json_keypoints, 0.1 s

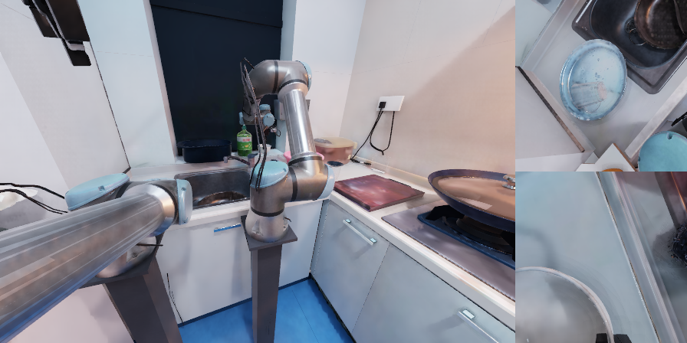R 754 -439 312, 25 -8 -97, -92 30 -26, 7. L -20 169 695, 52 24 -82, -58 -61 -54, 88. Camera -425 -63 607, 89 -25 -38, -26 -97 1
{"right": {"points": [723.8, -428.6, 428.1, 765.8, -442.8, 315.8, 741.2, -434.8, 308.8]}, "left": {"points": [-81.9, 140.9, 794.0, -50.6, 136.3, 666.4, 11.3, 202.2, 724.5]}}

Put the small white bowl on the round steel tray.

{"right": {"points": [713.8, -428.0, 451.3, 752.5, -441.1, 338.0, 733.8, -435.0, 332.8]}, "left": {"points": [-81.7, 140.8, 793.9, -50.5, 136.1, 666.2, 11.5, 202.1, 724.3]}}
